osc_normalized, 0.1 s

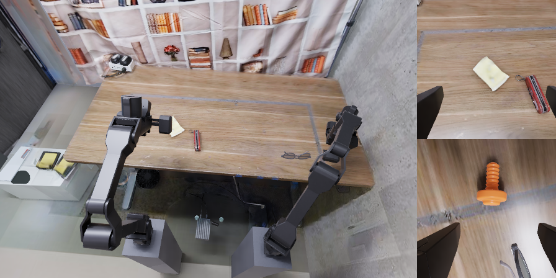R 415 -522 93, 13 -20 -97, -95 25 -18, 65. L 355 238 300, 79 -4 -62, -5 -100 0, 86. Camera -168 -2 945, 57 3 -82, 7 -100 1

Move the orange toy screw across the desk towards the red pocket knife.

[0.008, -0.024, -0.041, -0.004, 0.002, 0.004, -0.54, 0.000, 0.000, 0.000, 0.000, 0.000, 0.000, -1.00]
